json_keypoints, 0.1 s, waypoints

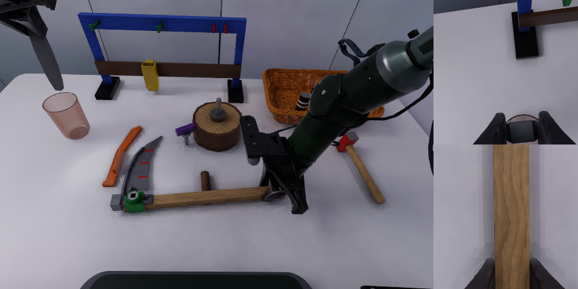R 222 -133 21, -7 27 -96, 99 11 -4, 20. L 422 310 246, 50 -1 -87, -5 -100 -2, 22. Camera -19 -18 439, 65 -3 -76, 0 -100 3
{"right": {"points": [230.2, -165.5, 135.9, 201.9, -135.5, 21.5, 241.6, -131.2, 19.8]}, "left": {"points": [361.9, 310.4, 349.6, 420.6, 288.8, 245.1, 422.8, 330.5, 246.0]}}

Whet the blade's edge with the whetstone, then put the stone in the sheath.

{"right": {"points": [230.7, -166.1, 135.3, 212.1, -134.9, 20.5, 232.0, -132.8, 19.6]}, "left": {"points": [357.4, 309.1, 358.7, 417.5, 298.2, 254.9, 418.5, 318.1, 255.4]}}
